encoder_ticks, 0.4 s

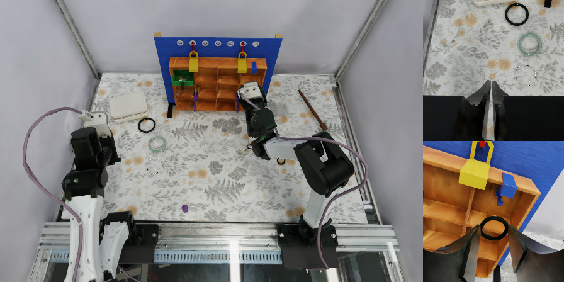R joints 31 106 51 68 26 -24, 474 -119 242, 97 7 22, 1 -96 29, 37. L joints 7 40 48 -43 0 0, 227 343 227, 81 13 -56, 15 -99 -2, 4. Camera -176 25 981, 50 0 -87, 0 -100 0
2406,3251,2625,2824,2349,1772,37,2131,2502,2600,1553,2050,2054,4

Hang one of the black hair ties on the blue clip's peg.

2402,3243,2638,2840,2347,1778,23,2131,2502,2600,1553,2050,2054,3
